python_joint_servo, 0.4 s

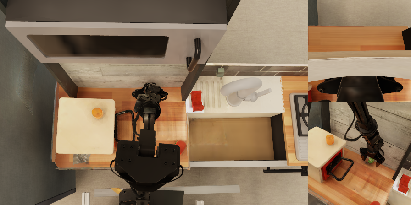R joints -4 30 27 14 13 -18, 357 -26 166, 34 0 -94, 1 -100 0, 50. Camera 151 0 997, 21 -5 -98, 0 -100 5
arm.servo_j([-0.076, 0.526, 0.467, 0.242, 0.230, -0.315])
arm.gripper.move(0.050)

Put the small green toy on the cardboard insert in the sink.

arm.servo_j([-0.059, 0.559, 0.455, 0.250, 0.213, -0.323])
arm.gripper.move(0.051)
